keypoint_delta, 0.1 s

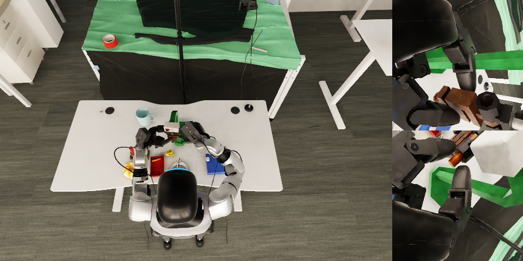R -72 880 498, -86 50 8, 9 0 100, 20, tips 4 70 129, 2 97 125, -44 44 62. L -122 914 502, 99 16 -4, -4 0 -100, 25, tips 17 -65 129, 16 -95 132, -33 -36 59. Camera 1157, 0 86 50, 100 0 0

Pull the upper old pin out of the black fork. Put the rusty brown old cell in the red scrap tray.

R505501499501500520497500481t501506498i501495498 L500500500501501525500500474t501495499i501504499
